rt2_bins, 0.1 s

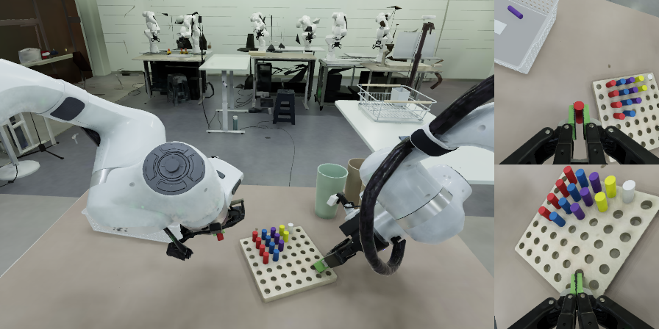R 399 -169 31, 4 65 -76, 79 -49 -38, 0. L 403 75 132, 61 -3 -79, 20 -96 20, 12. Camera -87 -11 565, 88 4 -48, 5 -100 1

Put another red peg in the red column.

0 128 128 128 128 128 128 254 120 110 121 135 113 115 254
